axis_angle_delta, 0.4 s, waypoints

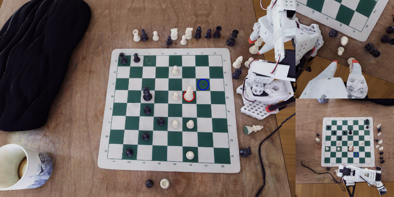R -29 -125 71, -1 2 -100, 32 -95 -3, 29. Camera 226 196 575, 7 -36 -93, -99 5 -9

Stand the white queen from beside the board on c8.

position: 0.1 -0.7 -0.1; rotation: -0.18 0.02 0.98 0.4; gripper: 2.9
